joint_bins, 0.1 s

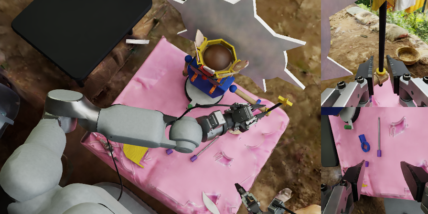R joints -94 29 35 120 122 -41 22, 329 -181 191, 30 63 -72, -17 -71 -69, 51. L joints 31 -64 35 -98 -47 14 -31, 577 -86 239, 82 -46 -35, -49 -87 0, 17. Camera 158 -1 1275, 20 16 -97, 64 -77 0

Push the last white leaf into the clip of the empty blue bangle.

122 121 128 128 119 132 115 128 134 132 124 122 131 129 127 0
